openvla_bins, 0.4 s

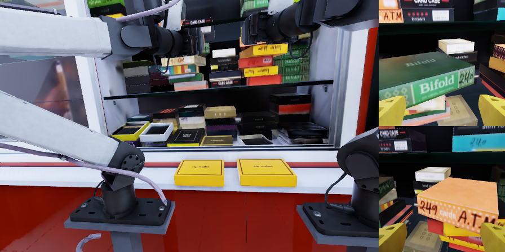R 194 -251 492, -8 -31 95, 99 -10 5, 65. L -9 -239 533, 38 -33 86, 92 3 -39, 66. Camera 14, -8 -97 -21

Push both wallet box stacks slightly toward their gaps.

140 124 143 128 128 128 174 118 125 145 129 129 129 176
